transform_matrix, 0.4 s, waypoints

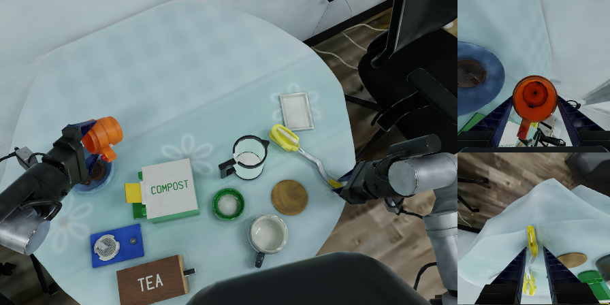R 325 -342 16, 21 18 -96, -66 76 0, 36. L 546 249 156, 78 -37 -51, 45 -24 86, 86. Camera 148 7 867, 37 -9 -92, -23 -97 0
right matrix: -0.726 -0.655 0.209 0.325 -0.632 0.755 0.175 -0.342 -0.272 -0.005 -0.962 0.016; gripper: 0.036
left matrix: 0.441 0.445 0.779 0.546 0.897 -0.242 -0.370 0.249 0.024 0.862 -0.506 0.156; gripper: 0.086

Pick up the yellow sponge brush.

right matrix: -0.720 -0.662 0.208 0.326 -0.638 0.750 0.177 -0.342 -0.274 -0.005 -0.962 0.017; gripper: 0.000
left matrix: 0.494 0.522 0.696 0.542 0.847 -0.468 -0.250 0.233 0.195 0.713 -0.673 0.163; gripper: 0.072
